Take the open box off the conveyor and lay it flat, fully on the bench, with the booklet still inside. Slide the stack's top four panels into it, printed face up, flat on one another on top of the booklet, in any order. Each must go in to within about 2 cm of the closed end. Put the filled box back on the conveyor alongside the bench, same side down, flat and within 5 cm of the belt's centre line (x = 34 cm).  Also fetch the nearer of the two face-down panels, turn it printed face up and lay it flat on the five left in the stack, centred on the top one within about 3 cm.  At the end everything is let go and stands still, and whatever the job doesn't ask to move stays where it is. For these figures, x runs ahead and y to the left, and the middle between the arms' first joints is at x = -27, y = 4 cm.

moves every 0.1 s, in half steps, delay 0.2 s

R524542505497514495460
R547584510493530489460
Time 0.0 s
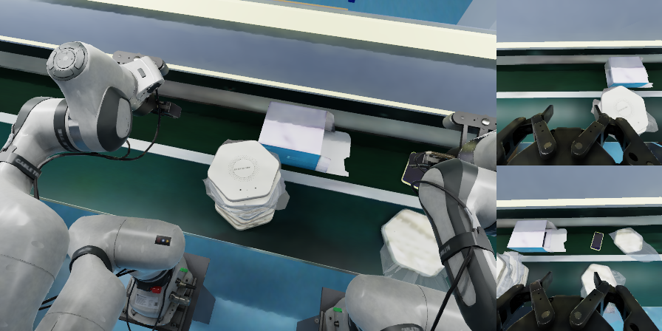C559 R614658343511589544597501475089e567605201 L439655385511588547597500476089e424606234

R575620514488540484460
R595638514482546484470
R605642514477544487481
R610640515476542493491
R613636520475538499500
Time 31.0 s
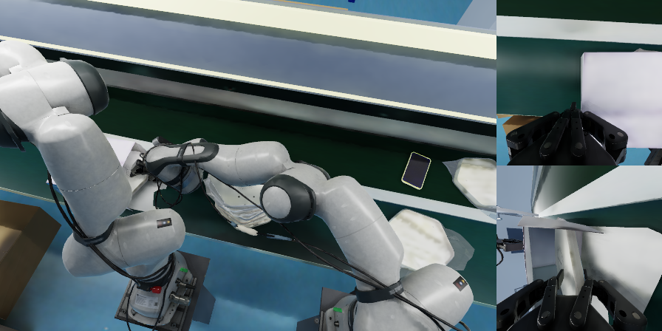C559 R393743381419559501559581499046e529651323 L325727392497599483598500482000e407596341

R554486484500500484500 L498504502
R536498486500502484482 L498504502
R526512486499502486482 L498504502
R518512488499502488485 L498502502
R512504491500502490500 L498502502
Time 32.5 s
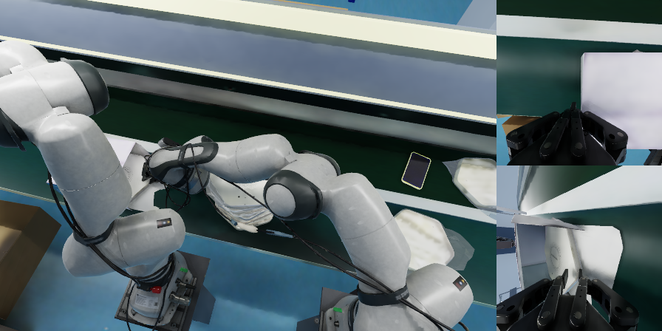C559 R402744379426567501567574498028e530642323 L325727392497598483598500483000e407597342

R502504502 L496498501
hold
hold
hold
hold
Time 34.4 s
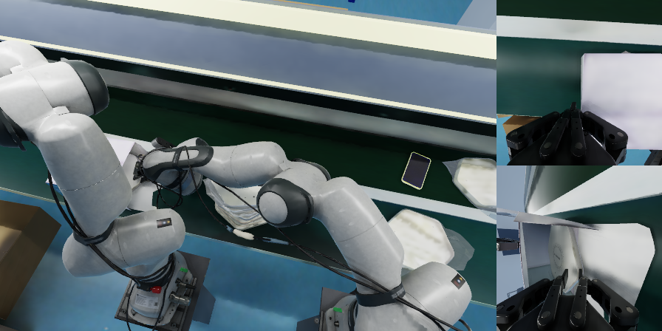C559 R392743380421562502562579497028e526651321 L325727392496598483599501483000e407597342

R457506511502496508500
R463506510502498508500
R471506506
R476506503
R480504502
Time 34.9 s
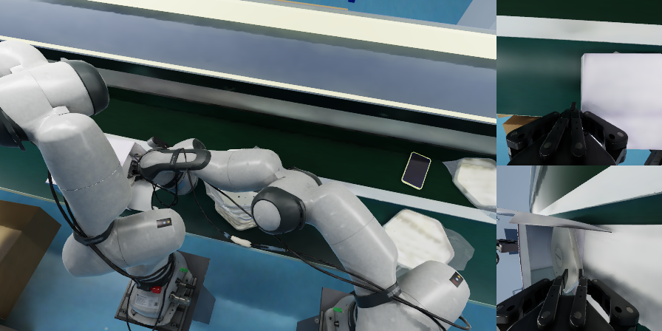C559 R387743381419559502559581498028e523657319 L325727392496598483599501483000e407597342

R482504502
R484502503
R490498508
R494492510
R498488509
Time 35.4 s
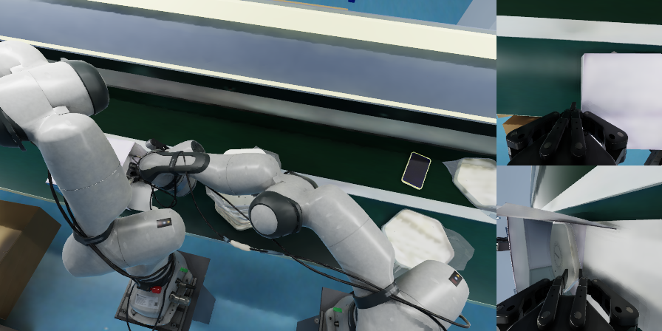C559 R385745380419558501558581499028e522660318 L325727392496598483599501483000e407597342

R499488506
R500492502
R500494500
hold
hold
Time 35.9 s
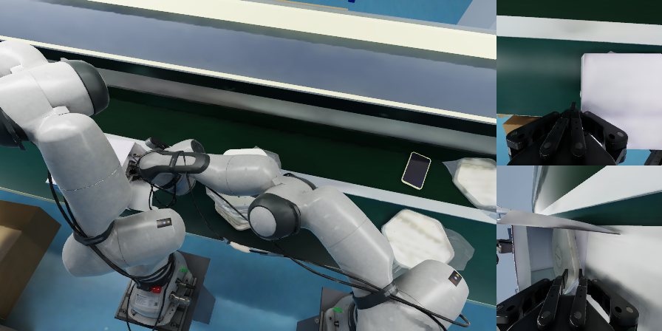C559 R384744382418557502557582499028e523660318 L325727392496598483599501483000e407597342

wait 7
R537466492 L488454501
R573434486 L472410504
R603400483502498502500 L486368503
R627380480503496503500 L504340499
R641378473505496503500 L557354489
R650386465505496503500 L600380480
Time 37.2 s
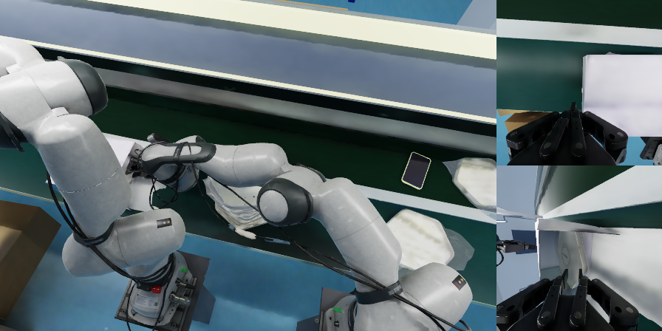C559 R390731382416554502554584497028e532649324 L323715393497598481598499482000e409593337

R651396458505496503500 L637418472
R650404455507496503500 L660446465
R648408457507498505500 L669462458
R645408460508498507500 L671466458
R645410460507500511522 L671464458
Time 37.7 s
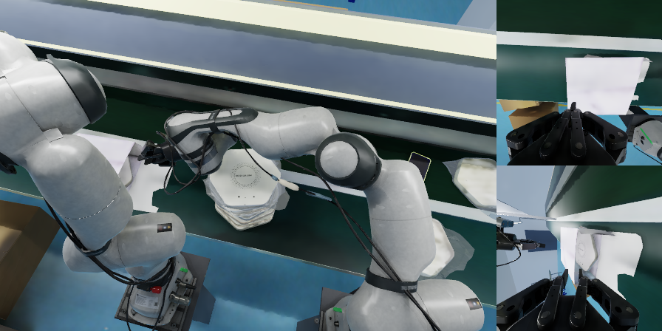C559 R412707380411546501546589498028e559629332 L343698391497598480598500482000e417584320

R646412464507500511522 L669460457506500501500
R649418463507502515518 L667460457506500501500
R649424463507502515508 L663460460509500502500
R653434460506504519500 L662466462511500502500
R655442460505504523500 L660472465513502501500
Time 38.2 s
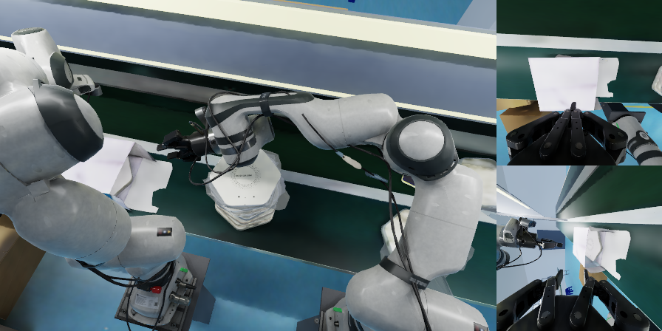C559 R436687374407537502537593499050e589623332 L374693385498598479598498481000e423579300

R657458459504506526500 L659482471515508501500
R661466460503506530500 L661492477518512498500
R661478460503504532500 L663504486523518493500
R659484459503504534500 L667516496528522490500
R659492459503502532500e662568382 L665526506534526486500
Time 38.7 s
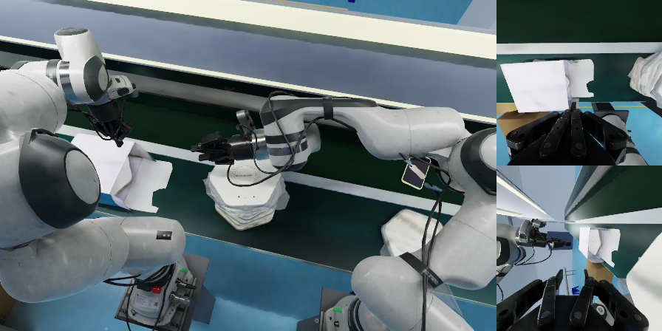C559 R465681367403526504526597499049e621626322 L403690381497599483596498474000e426579282

R657498461505500530500 L664532511535528484500
R656508463506496527500 L665534513537530484500
R657516467505496523500 L663534515537532482500
R658522475504492518500 L661532516537534482500
R660528481503490512500 L661532516537536482500
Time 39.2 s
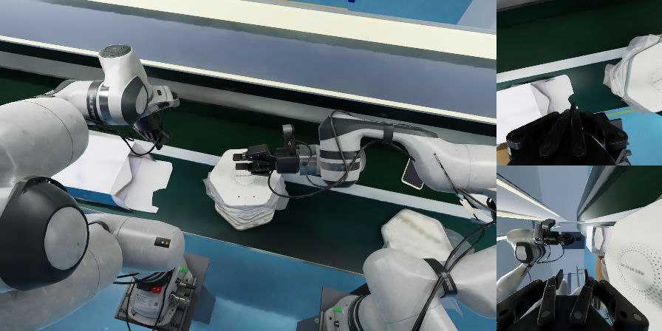C559 R494682360400507502507600499049e646632300 L434696383503600500589497454000e424581273

R661534485501488504500 L656538519533534482500
R661540489500486500500 L650544522530532485500
R659546496502482498500 L626568532517522492500
R659552504501482496500 L603592541506514499500
R641564510503482495500 L586576518500506502500
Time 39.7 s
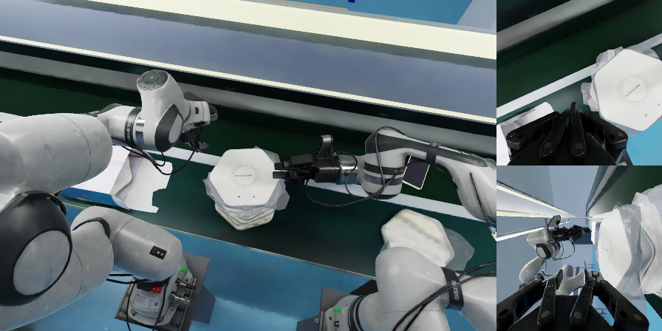C559 R523687355400498494498600499049e654629280 L462703385514598515577499436000e422581277

R623572512503484495500 L579550495
R587578514503486497500 L578518481
R556582514504488499500e496522554 L576494473505496497500
R526576515504492499500e495528561 L567486471505494495500
R508568517506494501500 L561484468507494494500
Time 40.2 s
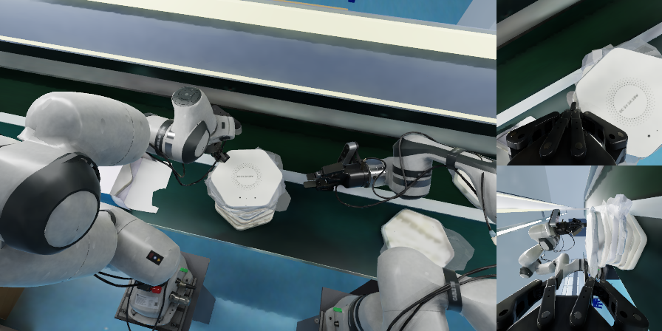C559 R545700354401500484501600497049e654628278 L476713382511599512573500432000e427578289

R502554518509496502500 L551486470505494495500
R502540520510498506500 L543486470505494495500
R505524521510500506500 L531488475505494493500
R507512521510502508500 L526490478505494493500
R507504521510504508500 L516492482505494495500
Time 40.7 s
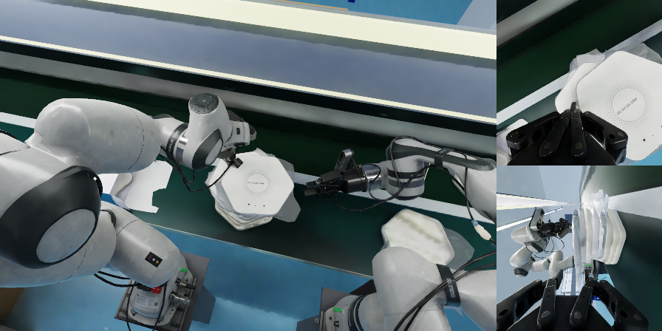C559 R545711353402502480503600495049e653631285 L485712377511598513573501432000e428578288

R506502519511504506500 L512492487505494495500
R506502519511504506500 L508494490503494495500
R506500519511504506500 L505494493503494495500
R506500517507502505500 L505494493503494495500
R503500512505502505500 L505494493503494495500
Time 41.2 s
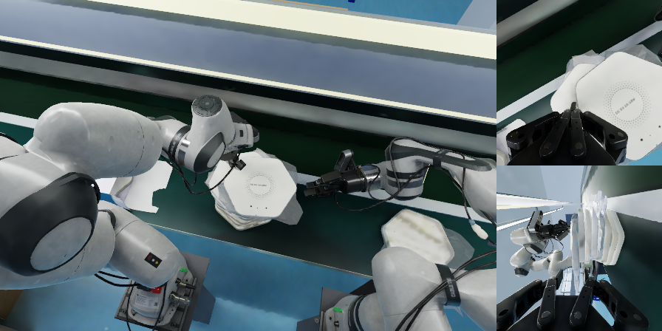C559 R546711354402502480502600498049e653633286 L486712376511598514573501432000e428578286

R499500506 L505494495503496495500
L503496497503498497500
L502496500
L502498502
L503498503
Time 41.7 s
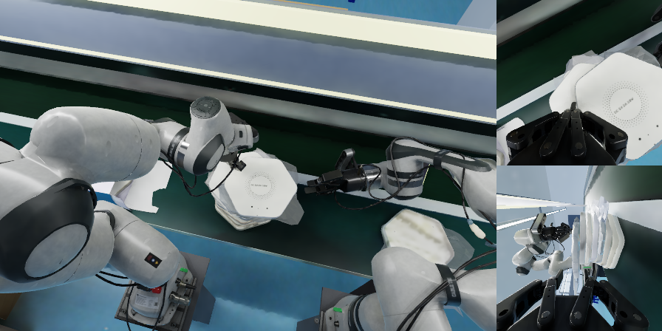C559 R546712356402500481500600500049e654634286 L487711375513598515575500434000e427579285

L501500504
L501500504
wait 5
R474498502498498498500 L464472512
R448498505498496498500 L427444520
R429498505500494498500 L386424521496496501500
R418500508 L359408519495496503500
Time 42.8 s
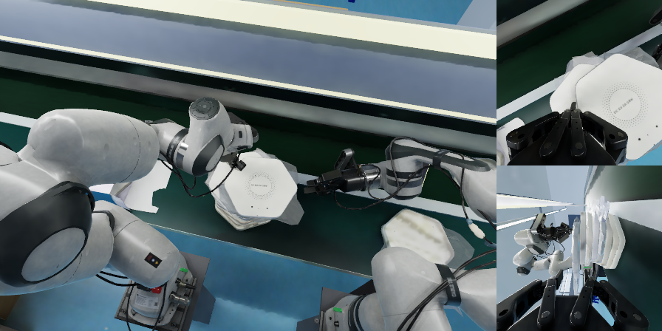C559 R544711355402499480499600500049e653635288 L485710376513598515576500435000e425580281

R426502506 L344412508490492508500
R437500504 L341420496486490511500
R462500504 L340430488481488515500
R479498507498506502500 L339436486479486515500
R488496509498506502500 L338438489477486515500
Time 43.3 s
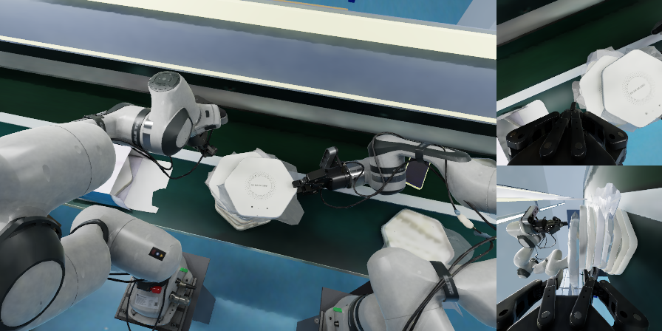C559 R533712355403501475501600500049e650635294 L459696378510599509581497442000e420584267

R490496508500508502500 L336440489477484515500
R492498510500506502460 L334442490475484516500
R492498510500506502460 L334442490473484516500
R491496506500506502460 L334442490473484516500
R493494504500504502465 L332444490471484517500
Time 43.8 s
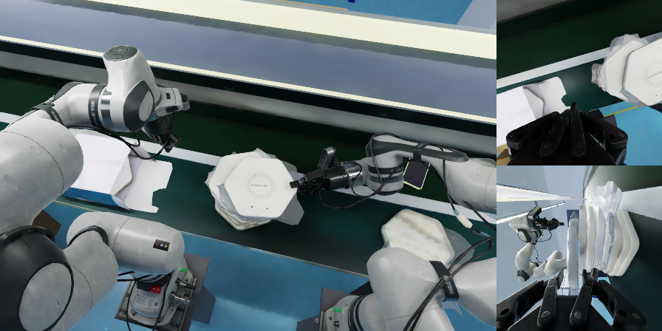C559 R532712355403501476501600500035e651635295 L432686376503600497589496454000e422586262

R484450502500504502475 L330444491470484515500
R476406501500504500478 L330446491469484515500
R445382502498506500479e487434470 L337448493469484515500
R421384497497508497479 L345450493470486515500
R395412490496508493490 L361456494472488512500
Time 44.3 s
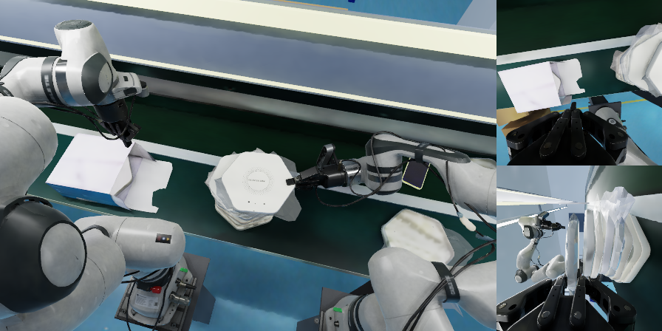C559 R528702358402498481497600501021e651635293 L404676374497599484594497467000e425583268

R379438488495506489490 L373460491474490512500
R365458493495504489490 L389464490475492510500
R359472501495504489490 L401468489477494509500
R351480512497502488490 L418472490481496506500
R349482521498502490490 L430476489483498506500
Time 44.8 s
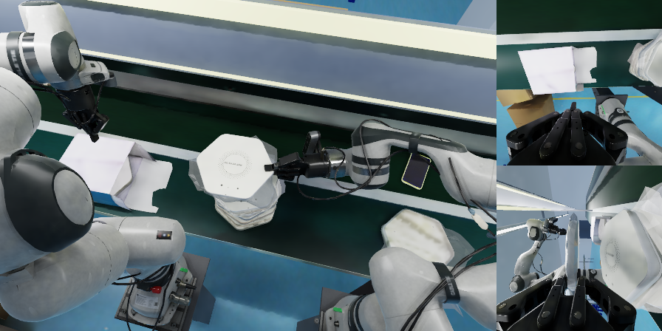C559 R506688359401501489501600500021e647631297 L385670373494596474597499476000e425580279

R347484530498502490490 L446480489485500505500
R347486540498502492490e405514617 L461484488487502505500
R346492546498500490490 L468488487489502505500
R345498551497500488490 L470488486491502504500
R343506551498500482490 L472488486491504504500
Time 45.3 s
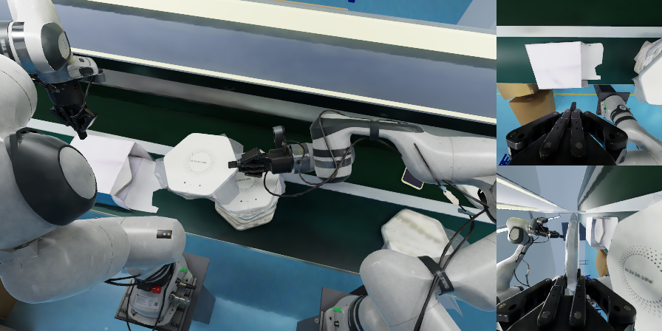C559 R479687362401511491511599497021e634631315 L380669374493595470598500478000e425579284

R341512550495500479490 L472488486491504504500
R352524545492500473490 L477490489492502502500
R366538544493500469490 L484494493
R390548541495498468490 L491498496
R407548541499496467490
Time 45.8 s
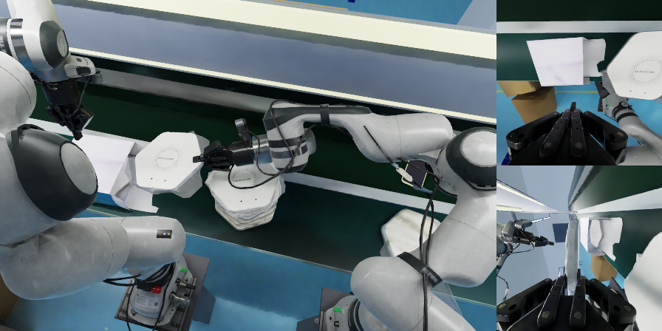C559 R453692367403523490524597493021e611631330 L377667372492594467597500477000e425579285

R427540539500496471490
R440532536502494473490
R454518531503492479490
R462508525504492483490
R473496518504492489490
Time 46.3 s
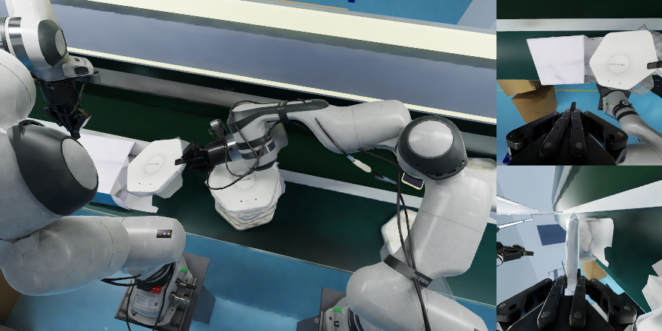C559 R440703372408537490539592489021e591626334 L376667372492594466597500477000e425579286

R482488512505492493490
R489482507503492495490
R491482504503492495490
R490482502503492495490
R490482500503492495490
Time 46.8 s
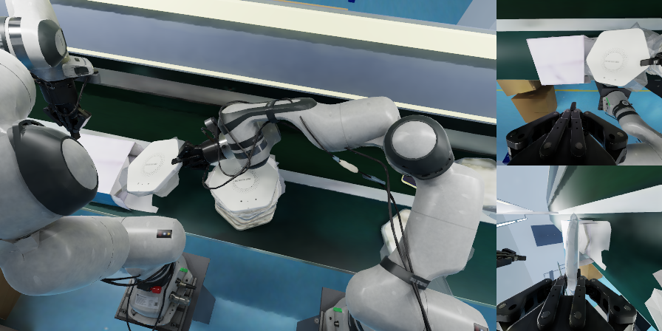C559 R438705374409541490542590489021e584623334 L376667372492594466597500477000e425579286

R490482500503494497490
R492486500503496497490
R496494499
hold
R502504502
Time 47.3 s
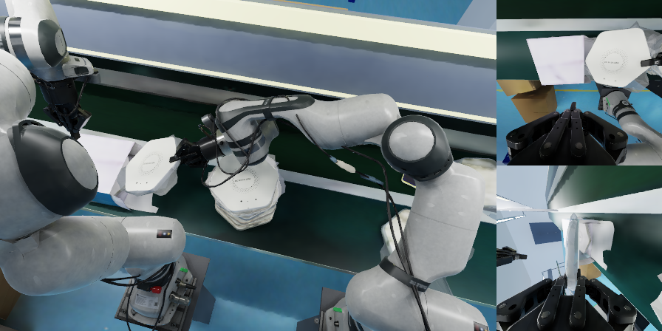C559 R436702374410542487543590492021e582621332 L376667372492594466597500477000e425579286

R504506501
R502504502
hold
hold
hold
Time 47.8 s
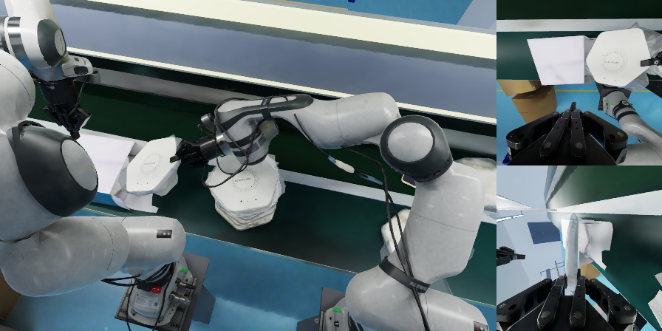C559 R437703374411543487544589492021e582620332 L376667372492594466597500477000e425579287

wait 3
L468528513504500499500
L432554525508498498500
R498496500 L400578539510498498500
R498496500 L378592543508498498500
L371598547508498498500
L370596551508498498500
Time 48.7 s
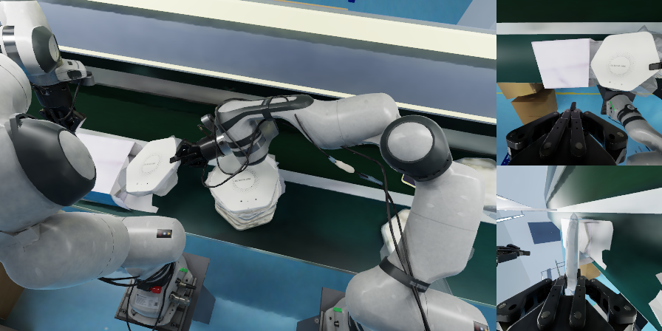C559 R436703374410542487544590491021e582620332 L367675375493595470597500478000e423579292

L371592557508496498500
L370588562508496498500
L368588562508496498500
L364590563508496498500
R476514501500498500490 L362592561508496500500
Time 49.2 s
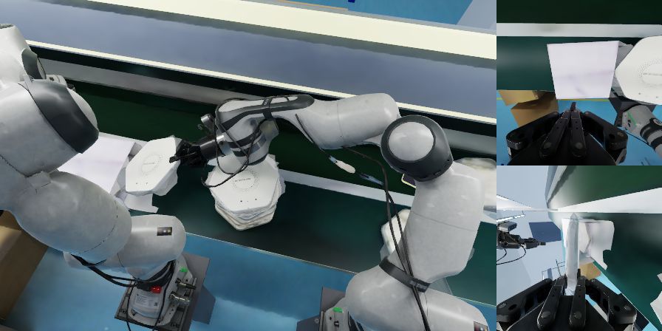C559 R436703374410542487543590492021e582621333 L346691381495597476598500479000e419581310

R451526503 L358594562508496500500
R428538508498498498490 L369606558506496501500
R414550511 L381616553506498501500
R407556516498500498490 L419626541
R409556522 L454630531
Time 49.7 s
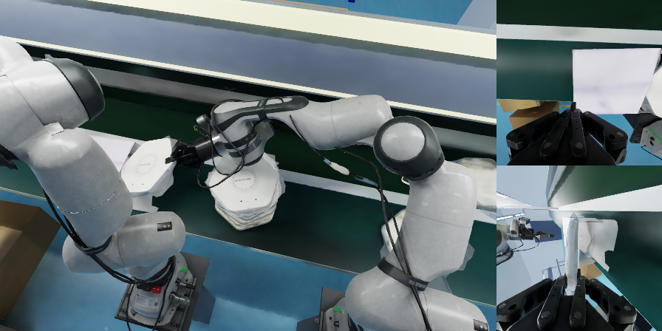C559 R430705373410541485542590493021e577625334 L326708389497598482598500481000e412588330

R410554526498502502490 L482606520
R412556530499504504490 L500576516
R412554530 L505544511
R412554530499504504490 L508522507
R416560527502502500525 L507512503506496501500
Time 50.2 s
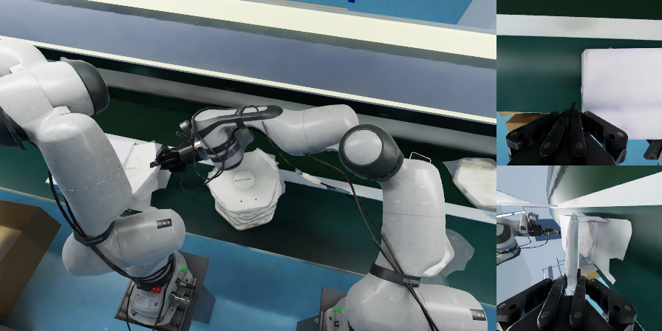C559 R415714375409539484540591493021e564636337 L324725391496598480598499480000e407596342

R419564524505502495525 L509510502506496501500
R429572520509500486524 L507508503506496501500
R438580514512500481515 L507506503506496501500
R438578514514498479506 L507504503504496501500
R436574514514498479500 L507504503504496499500
